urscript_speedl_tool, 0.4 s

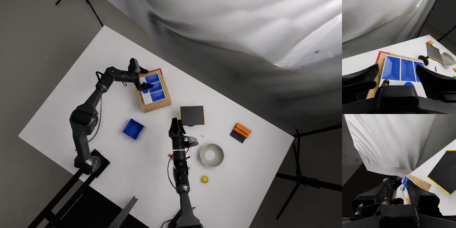R 33 925 143, -6 6 100, 40 91 -4, 46. L -120 1030 397, 82 56 12, 32 -27 -91, 95. Camera 1187, 0 98 19, 100 0 0

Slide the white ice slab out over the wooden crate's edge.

speedl(in_tool([-0.204, 0.137, 0.104, 0.09, -0.27, 0.54]), a=5) # right
rq_move(139) # right
speedl(in_tool([-0.002, 0.001, 0.000, 0.00, 0.01, 0.00]), a=5) # left
rq_move(11) # left
